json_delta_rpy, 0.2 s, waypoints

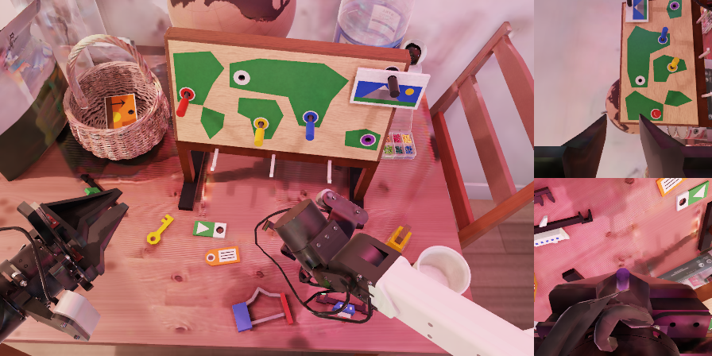R 299 -83 150, 54 9 -83, 37 87 33, 13. L 250 166 376, 79 -61 -6, -8 -2 -100, 29. Camera 0 4 849, 52 -3 -85, -1 -100 3

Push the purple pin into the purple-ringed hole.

{"right": {"position": {"x": 2.9, "y": -18.9, "z": 26.6}, "rotation": {"roll": 7.4, "pitch": -1.2, "yaw": 2.0}, "grip": 0.00}, "left": {"position": {"x": 0.1, "y": 0.0, "z": 0.0}, "rotation": {"roll": 0.0, "pitch": 0.0, "yaw": 0.1}, "grip": 0.35}}
